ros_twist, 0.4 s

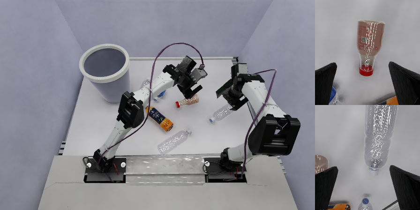R 306 -335 134, 26 -23 -94, -80 -60 -7, 86. L 382 -134 130, 24 -57 -79, -92 -40 1, 86. Camera -113 42 851, 49 0 -87, -1 -100 0

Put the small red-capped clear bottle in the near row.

right_twist: {linear: {x: 0.002, y: 0.001, z: 0.002}, angular: {x: 0.00, y: -0.02, z: 0.01}}
right_gripper: {position: 0.086}
left_twist: {linear: {x: 0.000, y: 0.003, z: 0.002}, angular: {x: 0.02, y: -0.01, z: 0.00}}
left_gripper: {position: 0.086}
